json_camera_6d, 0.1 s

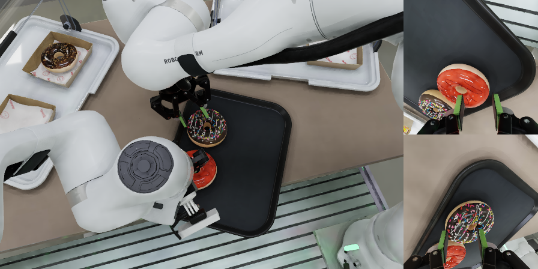R -19 -41 861, 34 60 72, 92 -38 -12, 48. L -42 87 807, 9 14 99, -84 54 0, 47. Camera 812, 0 -45 -89
{"right": {"position": [-0.019, -0.041, 0.861], "rotation": [-0.199, -0.701, 0.685, 0.918, -0.377, -0.120], "gripper": 0.048}, "left": {"position": [-0.042, 0.087, 0.807], "rotation": [0.528, 0.833, -0.167, -0.844, 0.536, 0.003], "gripper": 0.047}}

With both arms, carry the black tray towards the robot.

{"right": {"position": [0.033, -0.067, 0.870], "rotation": [-0.475, -0.587, 0.656, 0.842, -0.521, 0.143], "gripper": 0.022}, "left": {"position": [-0.042, 0.106, 0.781], "rotation": [0.668, 0.732, -0.134, -0.743, 0.666, -0.069], "gripper": 0.022}}
